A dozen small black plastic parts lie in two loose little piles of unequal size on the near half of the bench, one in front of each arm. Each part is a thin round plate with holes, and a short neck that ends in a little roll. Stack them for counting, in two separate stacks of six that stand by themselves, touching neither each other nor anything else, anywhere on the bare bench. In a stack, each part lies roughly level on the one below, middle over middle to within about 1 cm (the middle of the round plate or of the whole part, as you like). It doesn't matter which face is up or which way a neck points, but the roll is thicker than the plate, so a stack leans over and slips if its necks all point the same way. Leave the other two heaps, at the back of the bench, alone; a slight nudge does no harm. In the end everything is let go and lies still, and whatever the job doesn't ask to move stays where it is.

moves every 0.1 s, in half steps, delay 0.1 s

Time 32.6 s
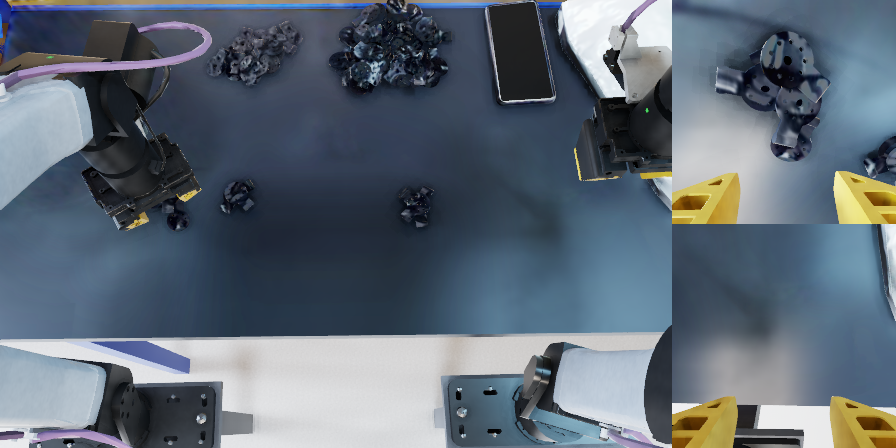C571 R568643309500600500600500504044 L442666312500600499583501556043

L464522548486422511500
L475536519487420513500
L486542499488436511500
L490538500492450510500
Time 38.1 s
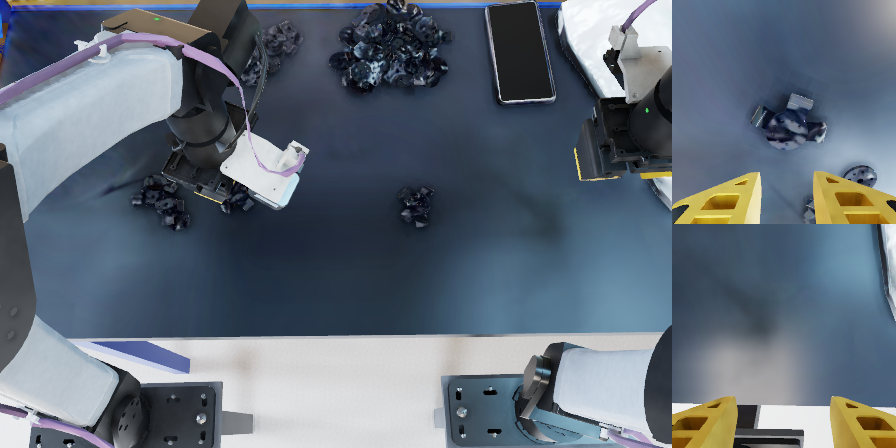C571 R568643309500600500600500504044 L463663317500600500460500408022

hold
hold
L494500498500486502510
L490502496500472502510
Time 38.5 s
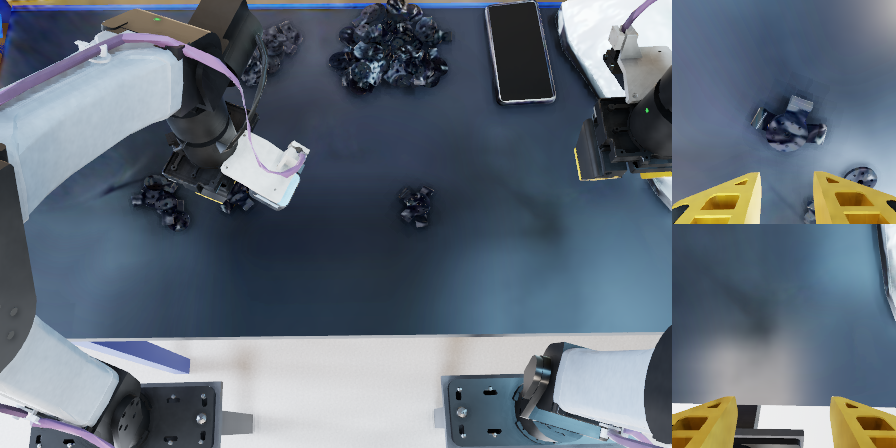C571 R568643309500600500600500504044 L463663317500600500461500408026

L480502493500442502505
L471502489500416502500
L463500488500388502500
L453498488502366502500
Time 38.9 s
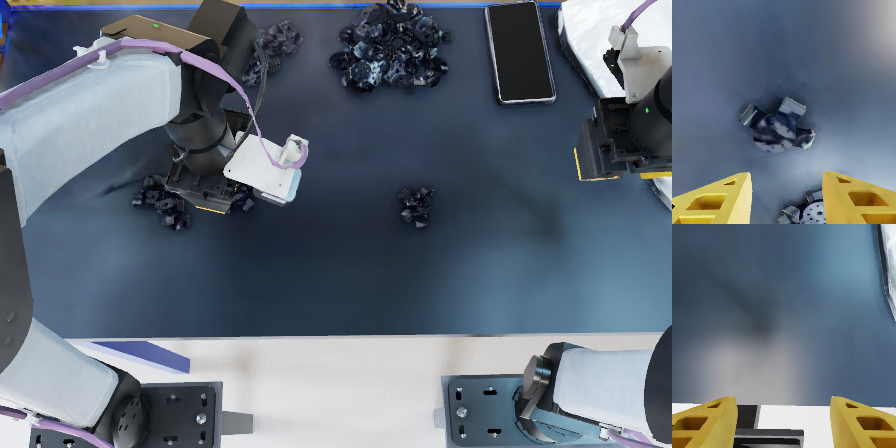C571 R568643309500600500600500504044 L462664315500600499482499402031

L449500488502352502500
L451502486502346502500
L453502488504344502500
L453502490504342502500
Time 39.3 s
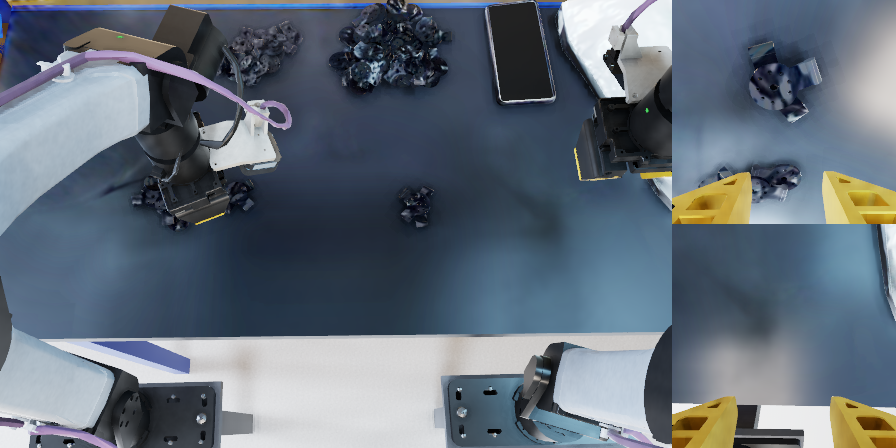C571 R568643309500600500600500504044 L455664312499600498547499412031

L454500492504342502500
L454500494504342502500
L458502492504348502500
L460502492504354502500
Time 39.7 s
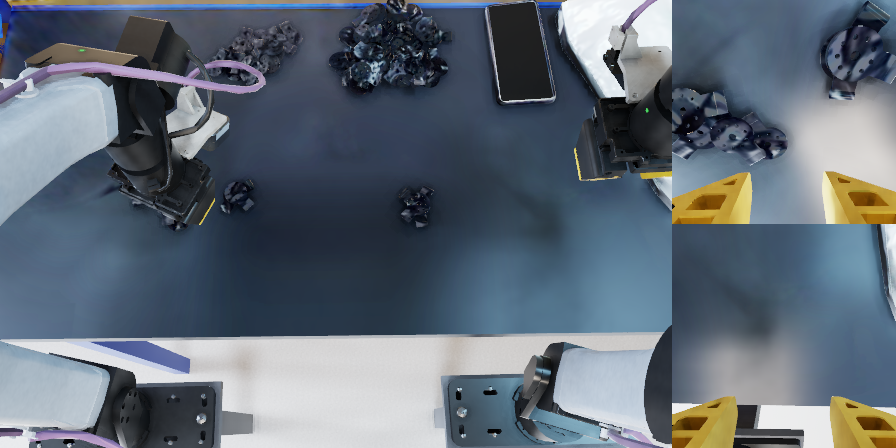C571 R568643309500600500600500504044 L447664309499600498597500474031

L468502495504382502500
L474500501504408502500
L482500505504440502500
L486500507504462502500
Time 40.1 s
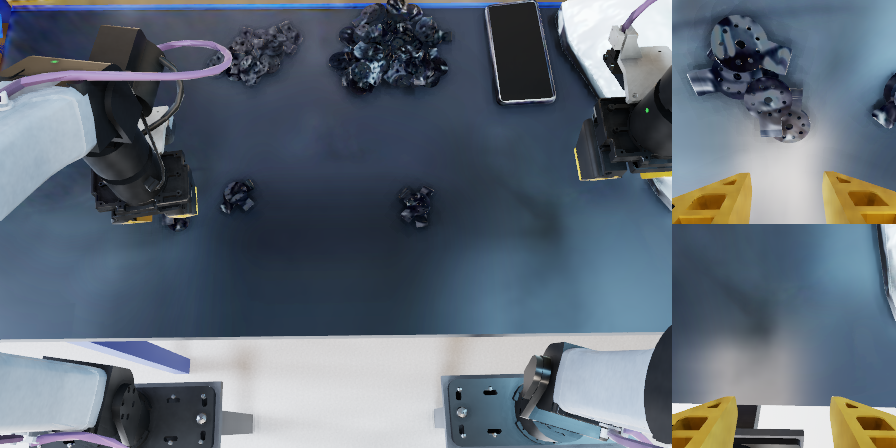C571 R568643309500600500600500504044 L444665307500600498598501520031

L488500507504476502500
L488500507504484502500
L488500507504486502500
L490500506504490502500
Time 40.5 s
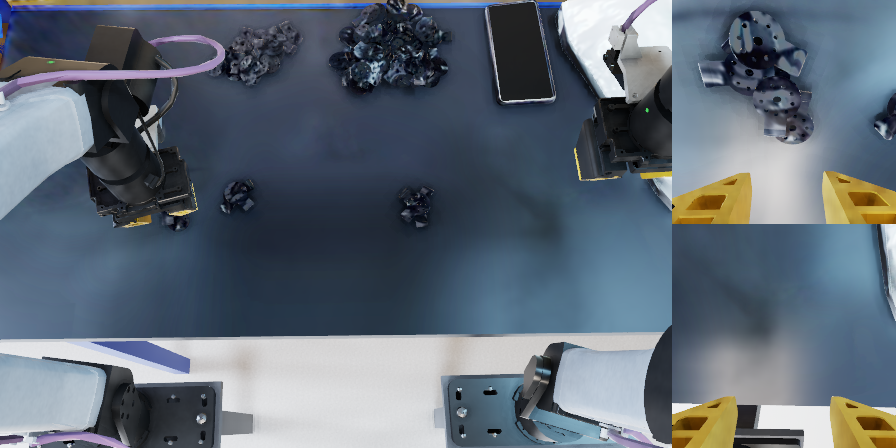C571 R568643309500600500600500504044 L443665307500600498596501528031

L494500504504496502500
L496500502
hold
hold
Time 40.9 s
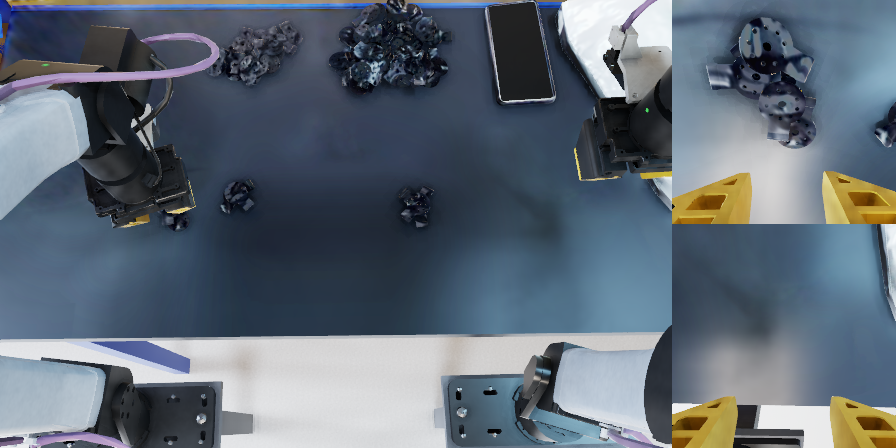C571 R568643309500600500600500504044 L443664308500600500595500530031

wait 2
L494522496498514502500
L490546494498528502500
L490550494498528502500
L492546498498524502500
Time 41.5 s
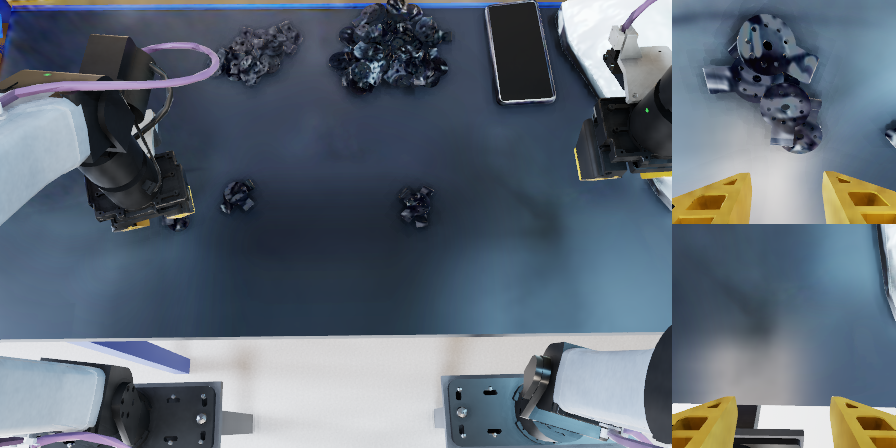C571 R568643309500600500600500504044 L442667307500600500597500526031

L496530506500516502500
L498520506500512502500
L498514504498508502500
L498512500496506502500
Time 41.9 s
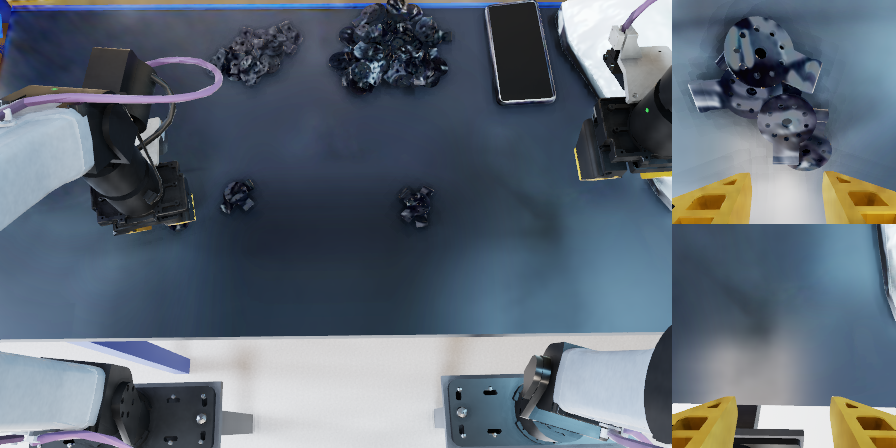C571 R568643309500600500600500504044 L442671307500600502598499520031

L498512496494506502500
L498512496494506502500
L498510496494506502500
L498506498
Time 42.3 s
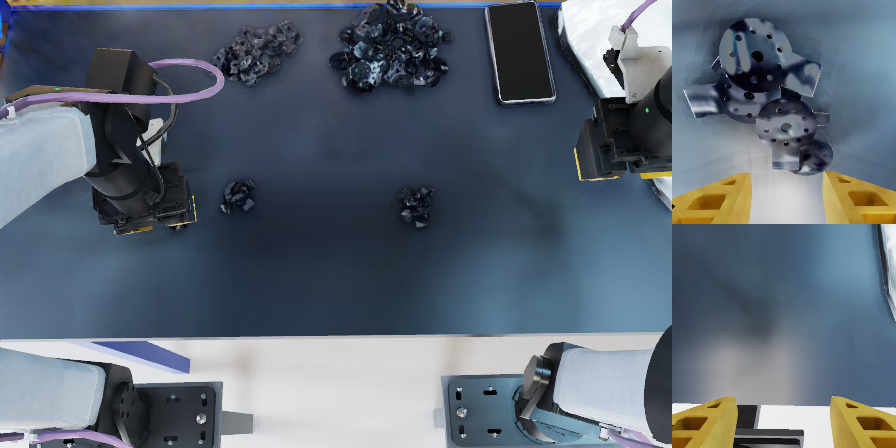C571 R568643309500600500600500504044 L442672307500600500598500519031

L498512500
L500518502
L500520500
L500520498
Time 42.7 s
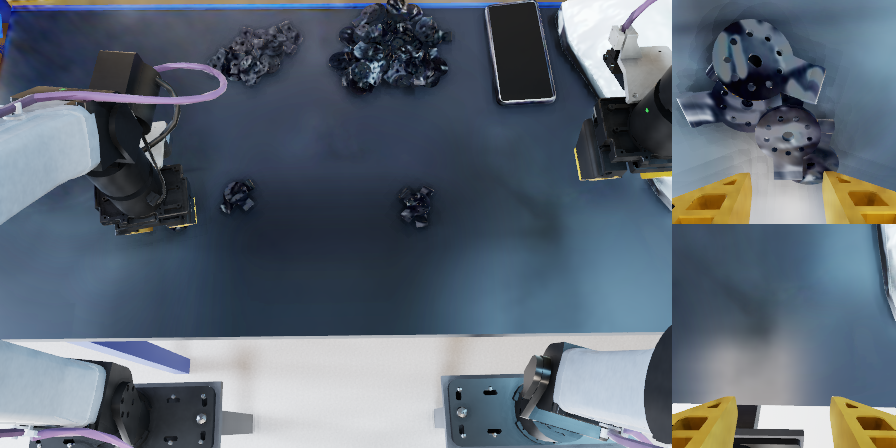C571 R568643309500600500600500504044 L442674307499600499599501517031

L500512500502498500480
L500506500502498500480
L498506496500498502488
L498506494498498502494
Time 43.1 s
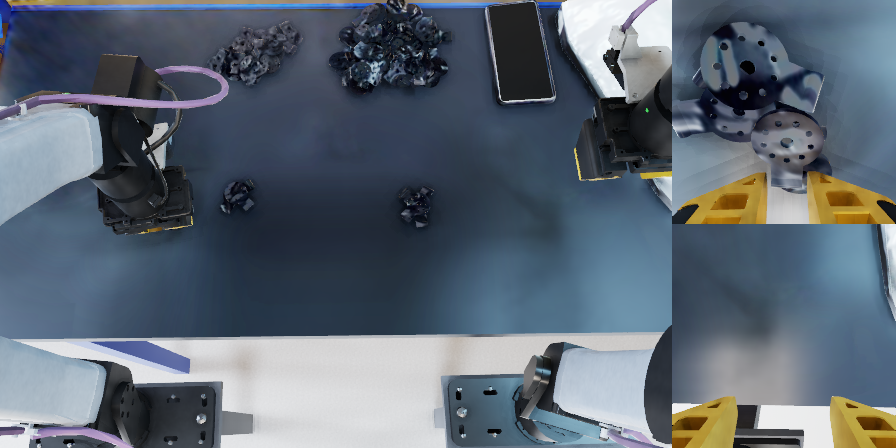C571 R568643309500600500600500504044 L442675308500600500599500517015

L498506494498498502494
L498506494498498502494
L498506494
L498474494498502502490
L500442494498504502490
L508418504498540502490
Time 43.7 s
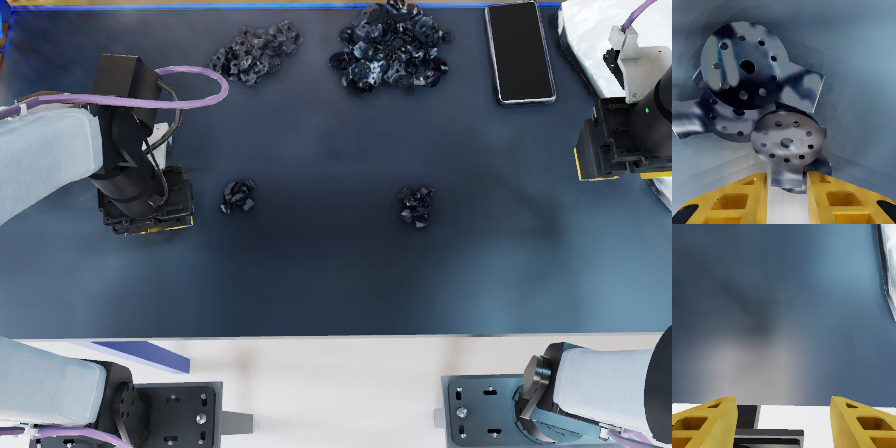C571 R568643309500600500600500504044 L442674307500600500599500517015

L521396515500576500490
L533416524502616498490
L543444518498644498490
L547468510494660500490
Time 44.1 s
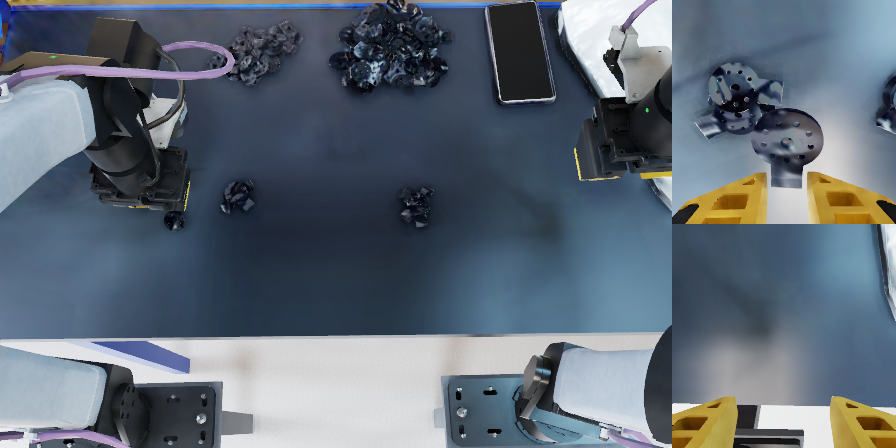C571 R568643309500600500600500504044 L445664312498600502597502474015

L547478516494668500490
L545482522494664498490
L543482524496658498490
L535488518496628498490
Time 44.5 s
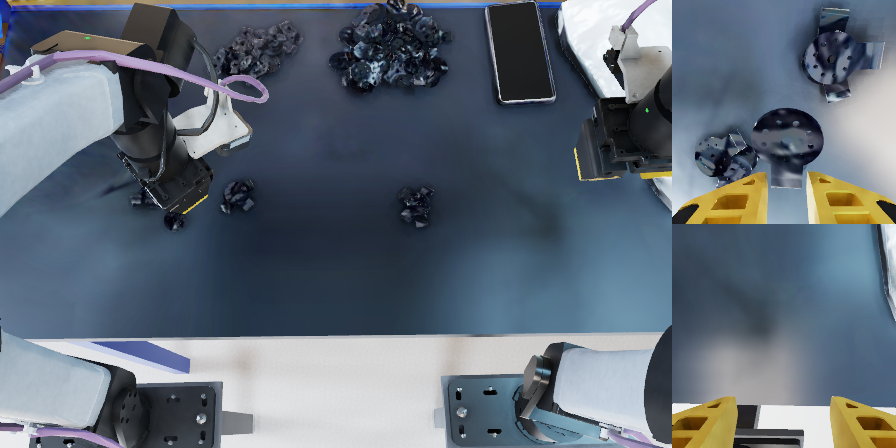C571 R568643309500600500600500504044 L450664314498600501558502418015

L529496513496600496490
L520496505496562496490
L518490507500538496490
L518484509502520494490
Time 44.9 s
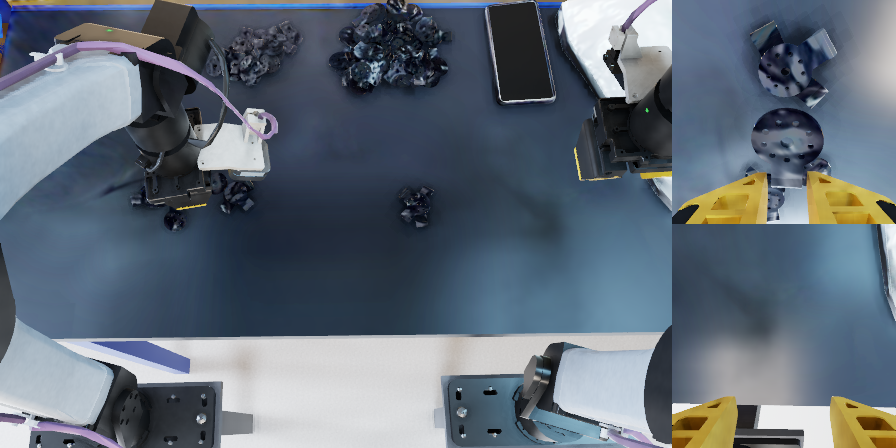C571 R568643309500600500600500504044 L452665315497600499517499401015

L518484509502514494490
L516484509502508494490
L516484509502506494490
L514486507502504496490
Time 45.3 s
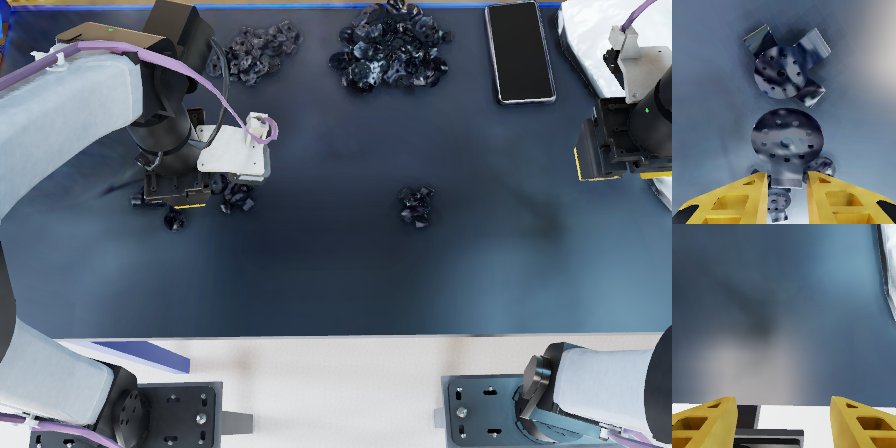C571 R568643309500600500600500504044 L453665316498600500510500401015

L512490501
L508496496
L504498492
L502498492
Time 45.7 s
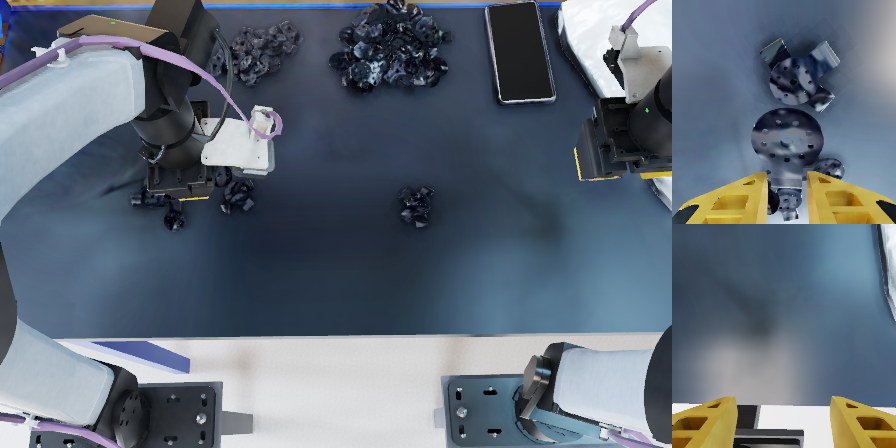C571 R568643309500600500600500504044 L454664317498600501509501400015

L502498494
L502498496
hold
hold
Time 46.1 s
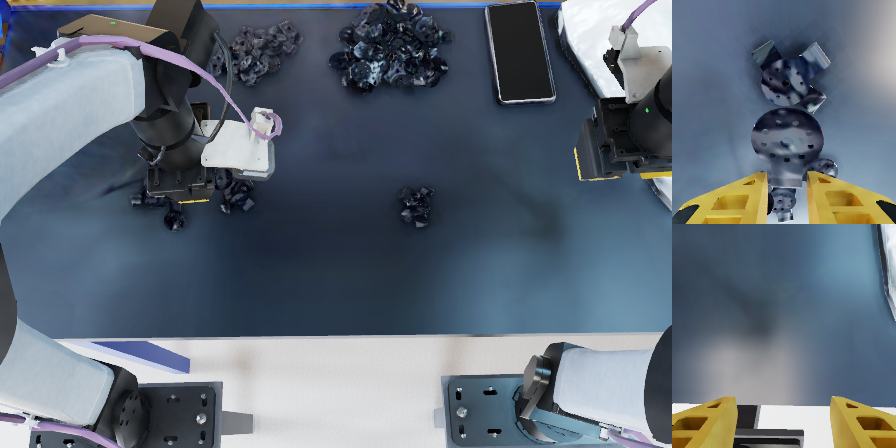C571 R568643309500600500600500504044 L454663316499600500509500400015

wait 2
L508526504
L518554503
L518562503
L512566501
L504544504
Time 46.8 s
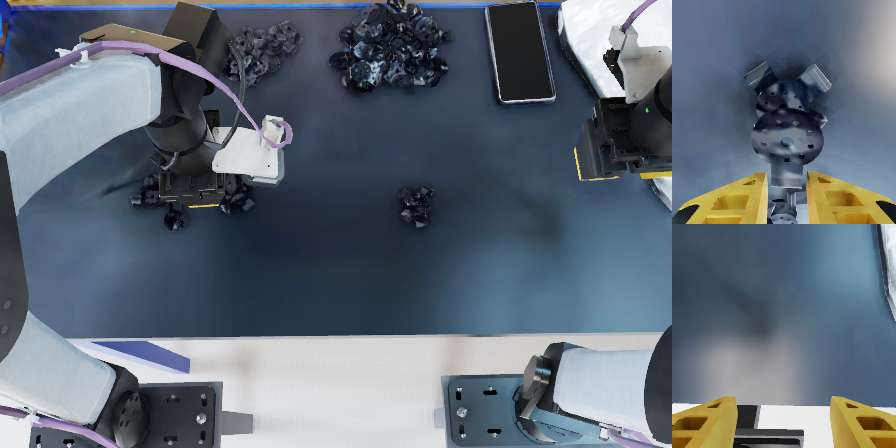C571 R568643309500600500600500504044 L456669316499600498507498400015

L502528506506496498490
L502520504
L500518498
L500516498
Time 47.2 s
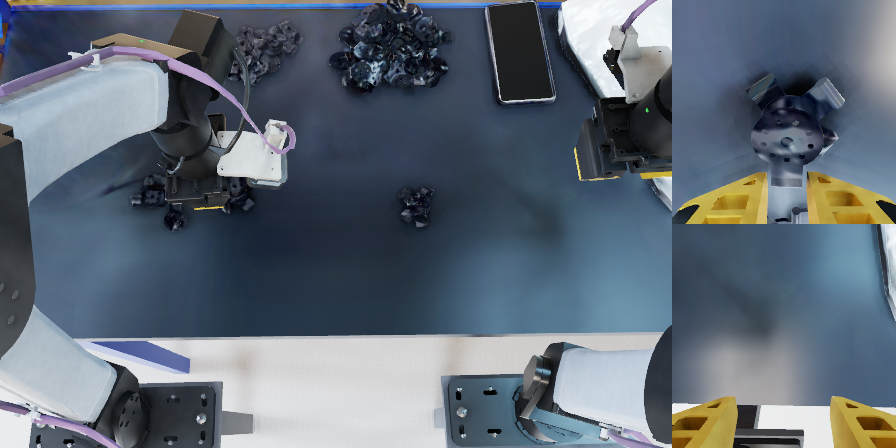C571 R568643309500600500600500504044 L457671317499600500507500400015

L498516496
L498514496
L500508500
L500502502500498500514
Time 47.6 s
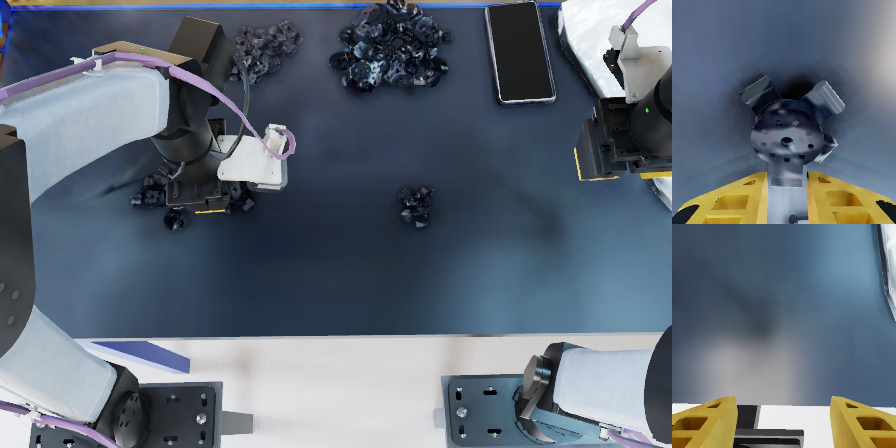C571 R568643309500600500600500504044 L457672316500600500508500400015

L500500502500498500510
L498472500498498500507
L498446498498496500500
L490436492498464500500
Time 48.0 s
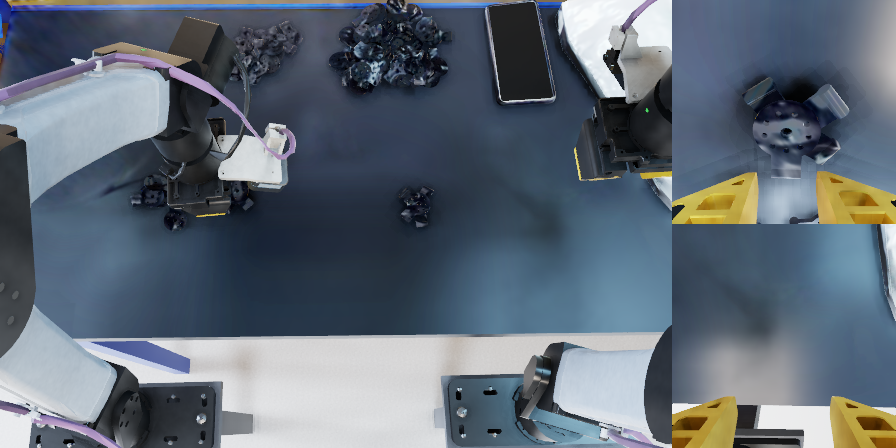C571 R568643309500600500600500504044 L457672316499600500509500400025

L479434487500434500500
L467448476500400500519
L459462472500376500519
L452474466498360500510
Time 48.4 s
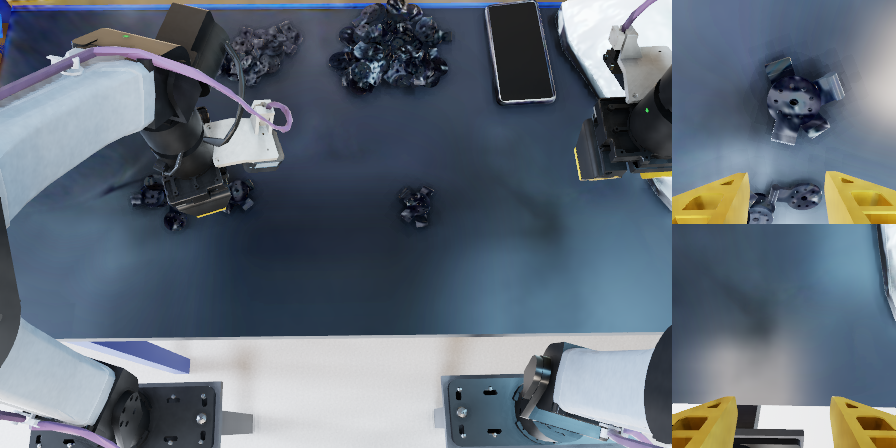C571 R568643309500600500600500504044 L455666316500600501538501408038

L450484458496354500500
L454486460496356500500
L456486464498362500500
L467492472498388500500
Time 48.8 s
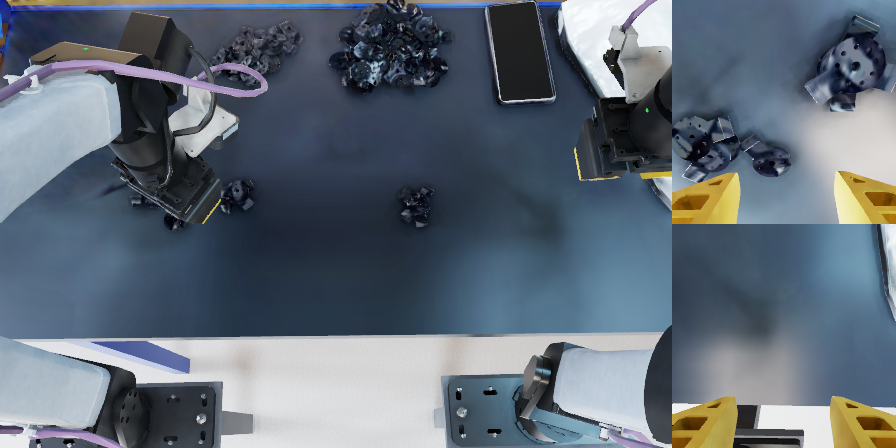C571 R568643309500600500600500504044 L448665311500600501592501460043

L473500477498414502500
L481500485498446502500
L488496491500470502500
L490490498504484502500
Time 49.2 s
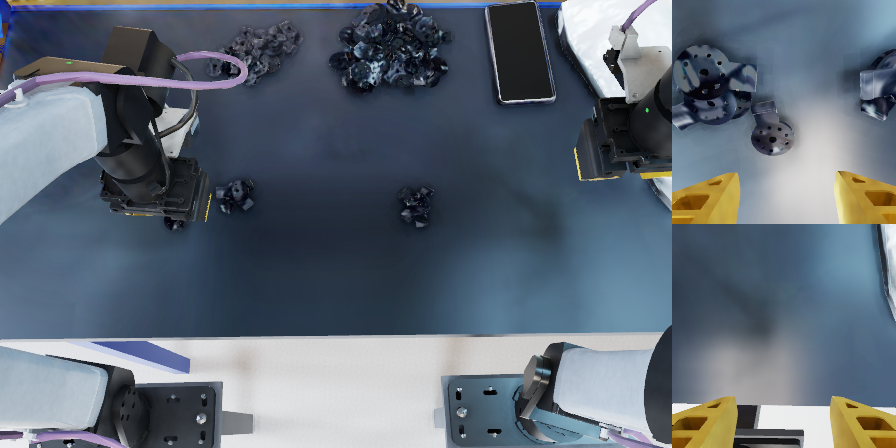C571 R568643309500600500600500504044 L446666308499600498600501492043

L490490498504490502500
L490490500504494502500
L490488502504496502500
L490488502
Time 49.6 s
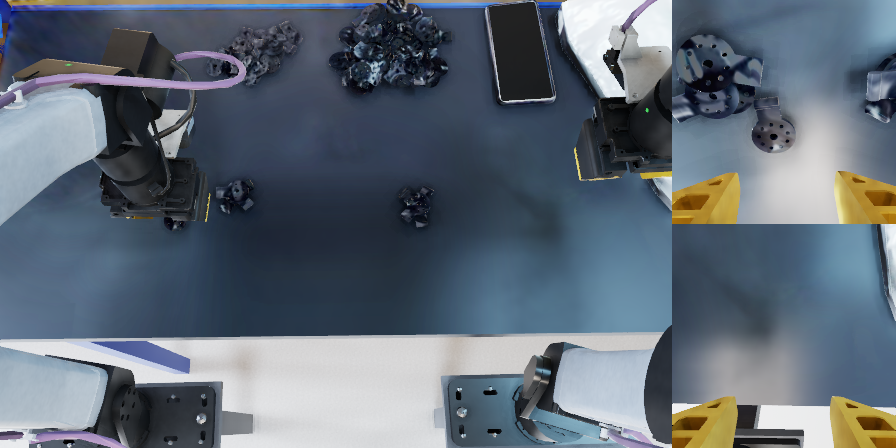C571 R568643309500600500600500504044 L446666308499600499600501496043

L492492500
L494496500
L496498498
hold
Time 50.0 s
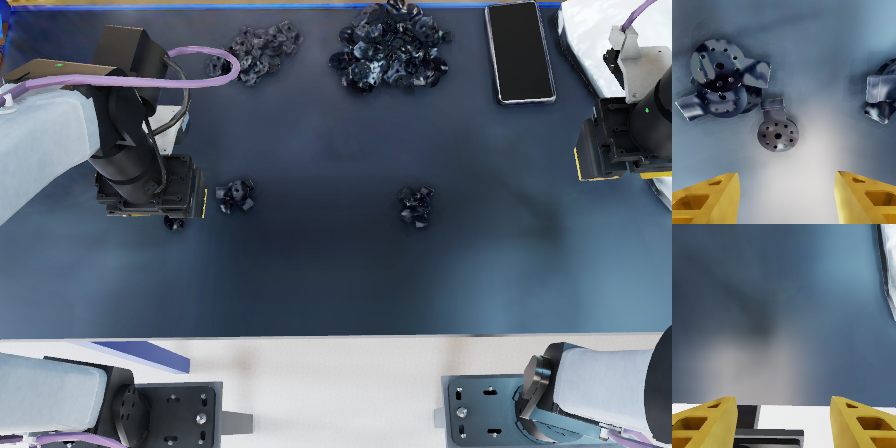C571 R568643309500600500600500504044 L445665308500600500600500497043

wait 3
L494522496
L490544498
L490552498
L494550506
